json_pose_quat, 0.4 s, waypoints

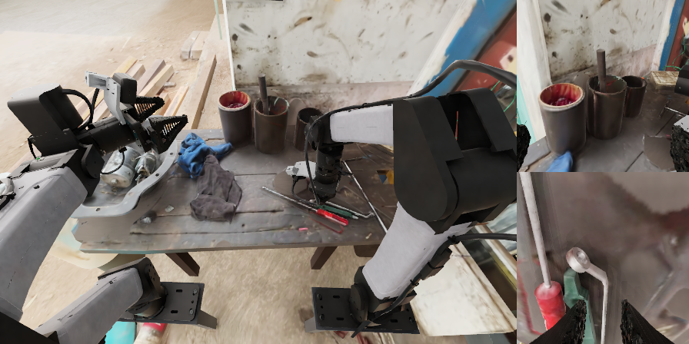R 276 -184 36, -6 -13 -99, 92 -40 0, 26. L 308 188 301, 74 -67 -10, -67 -74 2, 94. Camera -67 -17 575, 62 4 -78, 4 -100 -2
{"right": {"position": [0.276, -0.184, 0.036], "rotation": [0.038, 0.835, 0.546, -0.059], "gripper": 0.026}, "left": {"position": [0.308, 0.188, 0.301], "rotation": [0.250, 0.694, -0.259, 0.624], "gripper": 0.094}}

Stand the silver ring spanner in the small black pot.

{"right": {"position": [0.276, -0.183, 0.036], "rotation": [0.038, 0.835, 0.546, -0.060], "gripper": 0.025}}
